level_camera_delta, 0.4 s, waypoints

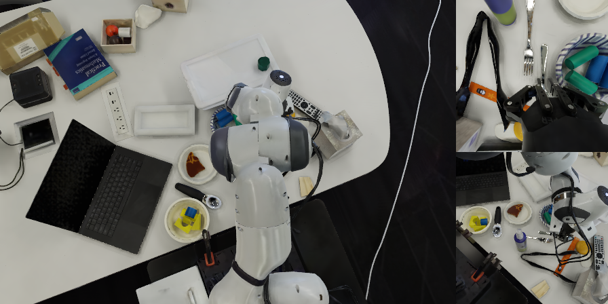R 98 1429 481, -16 97 -20, -78 0 62, 23. Camera 1443, -1 96 27, 100 1 0

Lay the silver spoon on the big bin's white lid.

R499500499500500499478
